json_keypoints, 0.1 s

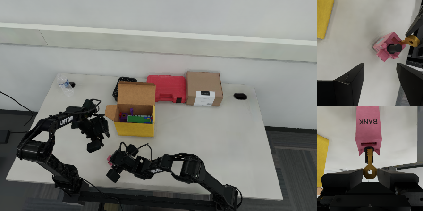R 151 187 159, 34 72 -60, -89 45 3, 26. L 221 262 210, -10 -35 -93, -93 -29 21, 40. Camera -138 -41 1136, 55 3 -84, 9 -100 2
{"right": {"points": [110.4, 100.9, 231.1, 172.0, 176.8, 157.8, 130.9, 197.5, 159.2]}, "left": {"points": [232.8, 303.9, 321.4, 192.4, 253.5, 215.9, 248.6, 270.9, 203.2]}}

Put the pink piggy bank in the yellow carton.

{"right": {"points": [106.6, 102.9, 227.6, 159.7, 182.5, 154.5, 142.2, 192.2, 155.2]}, "left": {"points": [232.8, 303.9, 321.4, 191.9, 253.3, 216.0, 249.1, 271.1, 203.1]}}
